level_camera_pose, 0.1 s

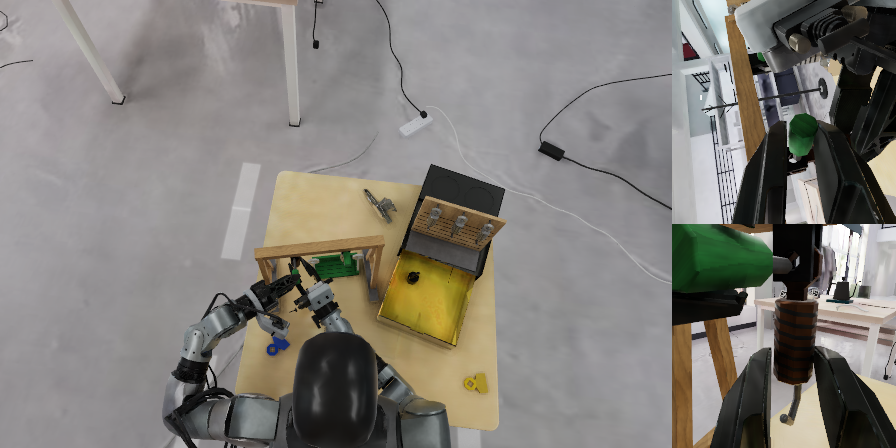R -69 914 317, -54 -24 81, 83 0 56, 21. L -67 866 267, 79 22 57, -26 96 -2, 14. Camera 1073, 2 91 42, 100 -2 0
R483728329446476581583500556021 L483717317579522557474596498014

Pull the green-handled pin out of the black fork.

R483728329446476581583500556000 L483716317579522558474597499000
